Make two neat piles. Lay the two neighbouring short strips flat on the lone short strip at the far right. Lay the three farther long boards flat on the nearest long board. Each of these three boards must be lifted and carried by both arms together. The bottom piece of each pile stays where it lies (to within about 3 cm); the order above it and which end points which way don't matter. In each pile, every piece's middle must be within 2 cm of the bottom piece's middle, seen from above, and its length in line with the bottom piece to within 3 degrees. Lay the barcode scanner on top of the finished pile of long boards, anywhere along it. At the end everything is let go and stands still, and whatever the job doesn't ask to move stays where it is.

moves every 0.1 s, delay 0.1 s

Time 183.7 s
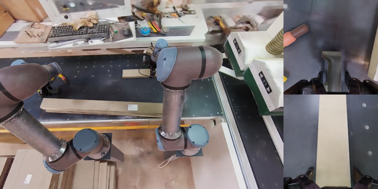C562 R516743426479598500497500600087 L327741383500600500516500401044

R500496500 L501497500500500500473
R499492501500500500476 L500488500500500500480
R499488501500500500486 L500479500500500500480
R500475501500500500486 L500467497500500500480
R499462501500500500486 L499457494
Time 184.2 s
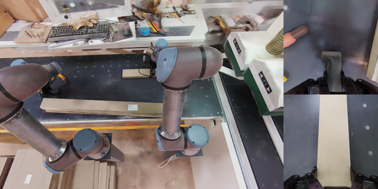C562 R516742426479598499497500600069 L328739383500600500516500401030

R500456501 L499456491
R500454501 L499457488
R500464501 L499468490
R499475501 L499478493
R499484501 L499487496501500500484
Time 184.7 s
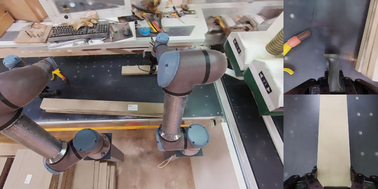C562 R516731426479598499497501600069 L328728380500600499516499401023

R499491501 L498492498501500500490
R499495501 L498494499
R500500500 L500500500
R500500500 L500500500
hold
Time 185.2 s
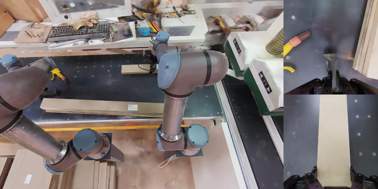C562 R516729426479598499497501600069 L328725380501600500516500401010

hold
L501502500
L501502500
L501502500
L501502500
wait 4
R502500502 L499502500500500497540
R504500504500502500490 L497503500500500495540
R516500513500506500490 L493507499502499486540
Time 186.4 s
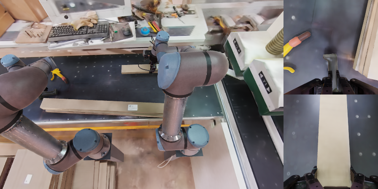C562 R516729426479598499497500600069 L328726380501600500516500401010

R527500521500511500490 L488511499504499478540
R543500534500517500490 L485515498506498471540
R556501543499521500490 L483517498507498466527
R565501551500525500490 L485515498506498471513
R571501555500527500490 L488512499505498476510
